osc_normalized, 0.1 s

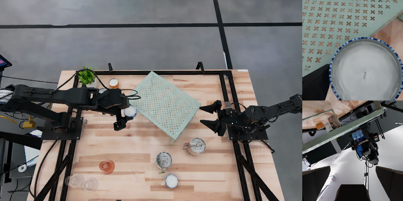R 9 -213 216, 18 98 -5, -88 18 44, 80. L 30 114 192, 13 -61 -78, -98 -19 -1, 62. Camera -255 10 934, 42 1 -91, 0 -100 0

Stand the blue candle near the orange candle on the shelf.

[0.000, 0.000, 0.000, 0.000, 0.000, 0.000, -1.00, 0.080, -0.009, 0.039, -0.003, 0.001, 0.032, 0.49]
